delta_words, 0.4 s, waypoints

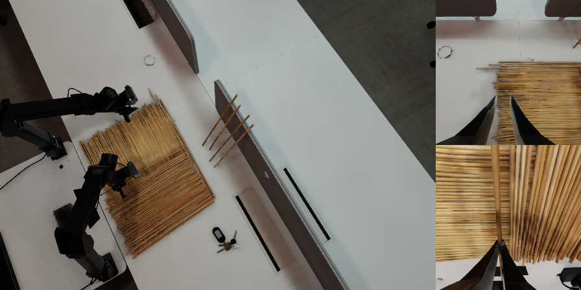R -451 1245 135, 0 100 -2, 52 -2 -85, 5. L -394 1176 475, 54 78 30, 49 0 -87, 25. Camera 1303, -1 97 24, 100 1 0

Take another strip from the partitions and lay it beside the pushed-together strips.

R left 8 down 25 near 6 close 5 L right 0 tipaway 0 open 1
